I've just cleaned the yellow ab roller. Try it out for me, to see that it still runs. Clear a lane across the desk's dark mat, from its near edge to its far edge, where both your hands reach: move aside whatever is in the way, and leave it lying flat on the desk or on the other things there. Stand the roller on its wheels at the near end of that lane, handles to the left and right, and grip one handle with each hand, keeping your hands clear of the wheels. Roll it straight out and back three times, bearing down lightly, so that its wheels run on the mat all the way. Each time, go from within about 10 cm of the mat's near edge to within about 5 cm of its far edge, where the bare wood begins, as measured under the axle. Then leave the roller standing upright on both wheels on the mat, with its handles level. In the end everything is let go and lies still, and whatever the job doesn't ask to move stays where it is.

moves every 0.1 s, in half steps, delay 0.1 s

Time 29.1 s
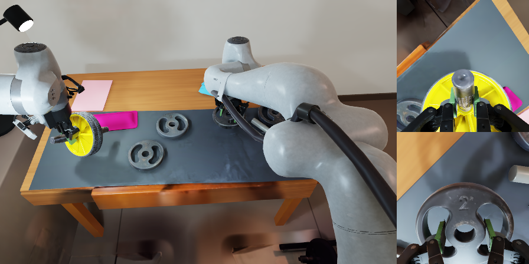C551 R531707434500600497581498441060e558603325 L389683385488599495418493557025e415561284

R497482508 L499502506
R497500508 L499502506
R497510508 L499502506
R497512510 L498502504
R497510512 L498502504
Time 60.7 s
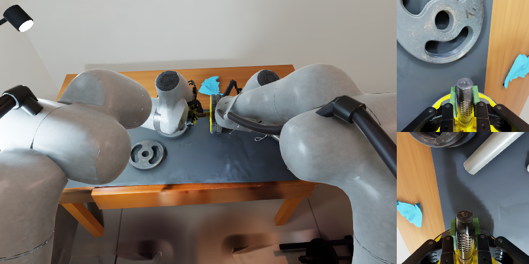C551 R538704434488589544504544410025e559584313 L495703433519588543497457590025e446589315

R499530560 L503532554
R499528554 L502530548500500498490
R498526546498502500490 L503528540500498498490
R498524542 L503526536
R499522538 L503524530
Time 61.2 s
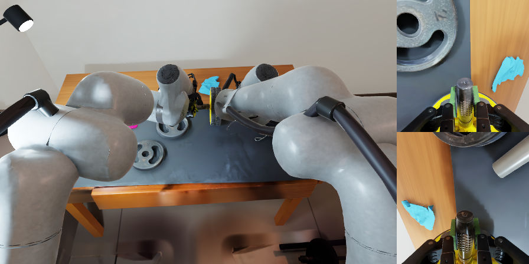C551 R538704445488588546504547412025e558590318 L495703444519587546498454589025e447596320

R499522532 L502522526
R498520528 L502522522498500500490
R498518526496502500490 L502520522
R498516526 L502518520
R498516526 L502516520
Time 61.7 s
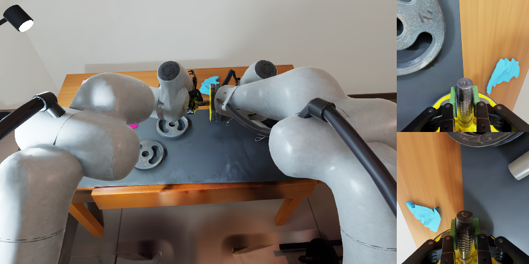C551 R538704450488588547504548412025e558594320 L495703448519587546497453588025e447599321

R498514522 L501516516
R497514516 L501516512
R497514512 L503516508
R499514508 L502516504
R499514506 L502516502
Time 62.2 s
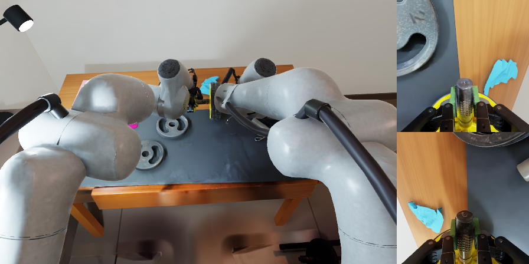C551 R538704452488587547504548412025e558595321 L495703451519587546497453588025e447601322

R498514504 L502516500
R498514504 L502516500
R498514504 L502516500
R498514504 L502516500
R498514504 L502516500
R498514504 L502516500
R498514504 L502516500
R498514504 L502516500
R498516504 L502516500
R498516496 L503520490
R499516486 L502524480
R499516466494502501490 L503524460
R499516448492502501490 L505522439494500501490
R502516426490502501490 L505522419492500499490
R502514407488502501490 L505522399490500499490
R503514395486502501490 L506522387488500499490
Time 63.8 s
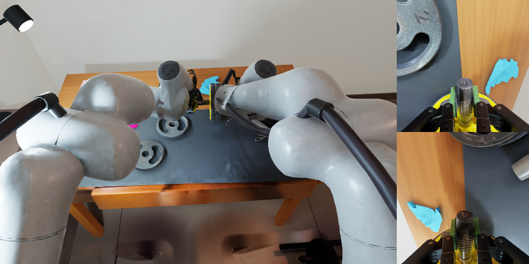C551 R538704449488587547504548412025e558593320 L495704448519586546497453588025e447599321

R502514389486502499490 L508520381488500499490
R504512387486502499490 L508520381488500499490
R504512389486502499490 L508520381488500501490
R504512389488502501490 L510518383490500501490
R507512391488502501490 L510518383490500501490
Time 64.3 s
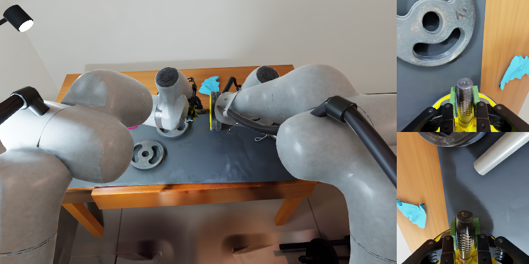C551 R538704436488590543504544410026e559585314 L495704435520588542497457590025e446590316

R507510393488502501490 L510518385490498501490
R507510393488502499490 L512516385490498499490
R509508395488502499490 L512516385490498499490
R509508395488502499490 L512516385490498499490
R509508395488502499490 L514514384492498499490
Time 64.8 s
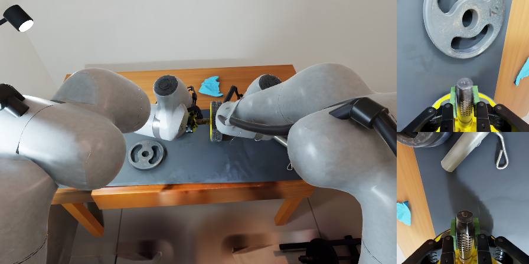C551 R538704422488591539504540408026e559578307 L495704421519590539498461592025e446582310

R511506395490502499490 L514514386492498499490
R511506397490502499490 L514514386492498499490
R513506396490502499490 L516512386492498499490
R513504396490502499490 L516512388492498499490
R513504398490502499490 L516512388492498499490
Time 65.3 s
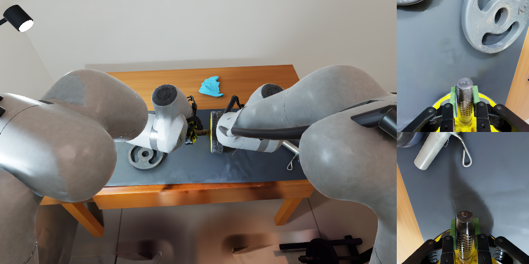C551 R538704408489593536504536407026e560572301 L495704407519592535497465594025e446576304

R513504398490502499490 L518510388492498499490
R500500500500500500490 L500500500500500500490
R500500500 L500500500500500500490
R499500514 L501500514
R501500512 L501500512
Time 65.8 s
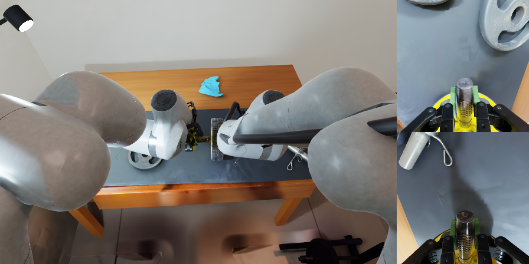C551 R538704401489593534503535406026e561569297 L495704400519593533498467594025e446573300

R501500510 L501500510
R501500510 L501500510
R506502501498500500490 L510506497500498500490
R513504493 L517512483
R514504473494500501490 L519510462498498498490
R516502450492500501490 L519510440
R516502424490500501490 L519510416494498499490
R516502402490502499490 L521510394492498499490
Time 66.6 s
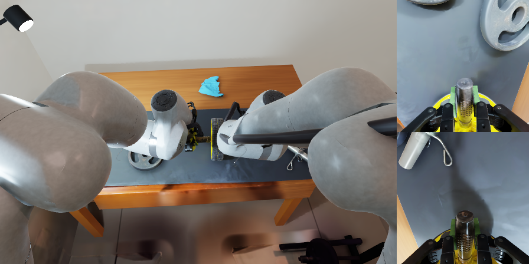C551 R538704400489593534504534406026e561569296 L495704399519593533498467594025e446573299

R517502390488502499490 L522508382492498499490
R518500384488502499490 L521508376492498499490
R519500392490502499490 L522508384492498499490
R519500400490502499490 L523508394494498499490
R500500500500500500490 L500500500500500500490
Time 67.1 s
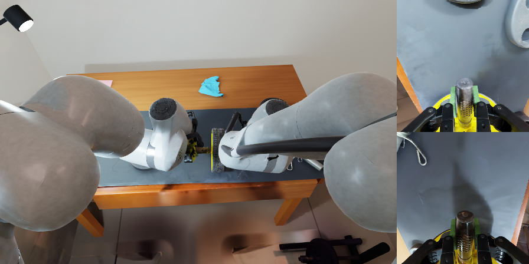C551 R538704387489595530503531405026e562565290 L495704387518594528499471596025e446569294

R500500500 L500500500500500500490
R501500512 L500500524
R501500510 L500500522
R501500508 L500500520
R501500508 L500500518
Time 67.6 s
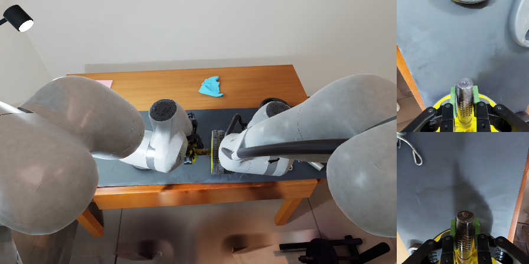C551 R538704385489595530503530405026e562564289 L495704386518594528500472596025e446568293

R501500506 L499500516
R501500506 L499500516
R501500506 L499500516
R501500506 L499500514
R508510517 L510512519504498498490
R517520531 L520522524506496495490
R516520547 L520524542506496495490
R515520557 L519524555508498497490
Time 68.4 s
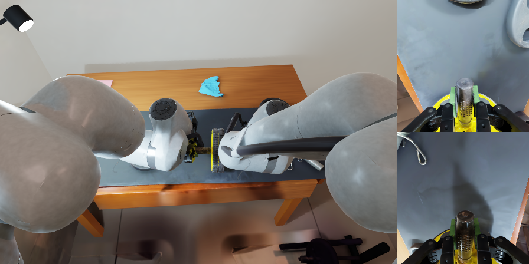C551 R538704388488594531504531405026e562565291 L495704388519594529498471596025e446569294

R513520563500504500490 L518524565506500497490
R512520567500506500490 L516524571506500499490
R512520567500506500490 L514524573506500499490
R510522569500506500490 L514524573506500499490
R510522567 L514526573
